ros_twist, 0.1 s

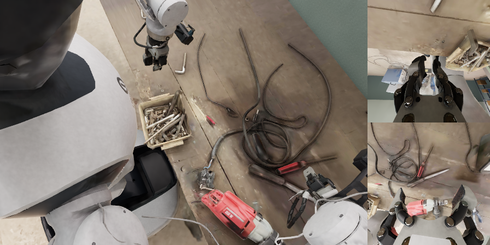R 460 -348 220, 55 14 -82, 26 -97 1, 120. L 245 200 99, -22 0 -97, 12 -99 -3, 16. Camera 145 -233 775, 14 30 -94, 91 -42 0

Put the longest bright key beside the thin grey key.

right_twist: {linear: {x: 0.000, y: 0.000, z: 0.000}, angular: {x: 0.00, y: 0.00, z: 0.00}}
right_gripper: {position: 0.120}
left_twist: {linear: {x: -0.032, y: -0.096, z: -0.007}, angular: {x: 0.00, y: -0.04, z: 0.18}}
left_gripper: {position: 0.016}
